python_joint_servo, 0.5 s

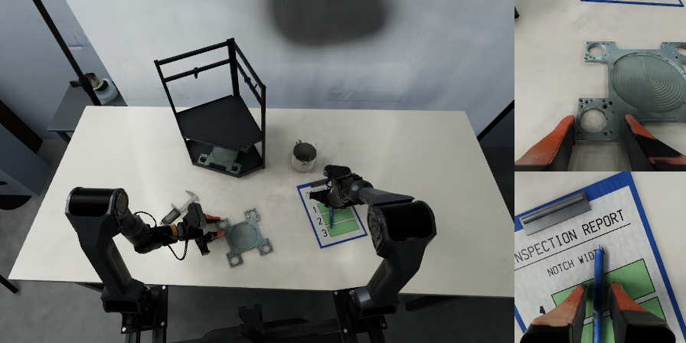R joints 3 104 -45 -8 24 21, 324 -264 18, 25 -3 -97, -13 -99 0, 23. L joints -6 113 -15 60 -58 4, 238 110 13, 32 -78 -54, -92 -39 1, 44. Camera -102 -38 920, 52 2 -86, 2 -100 -2
right.servo_j([0.044, 1.821, -0.793, -0.141, 0.424, 0.368])
right.gripper.move(0.023)
left.servo_j([-0.099, 1.965, -0.255, 1.051, -1.015, 0.073])
left.gripper.move(0.044)

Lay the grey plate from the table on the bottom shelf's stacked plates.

right.servo_j([0.043, 1.492, -0.713, -0.092, 0.518, 0.241])
right.gripper.move(0.024)
left.servo_j([-0.090, 1.773, -0.264, 1.150, -0.910, -0.145])
left.gripper.move(0.032)
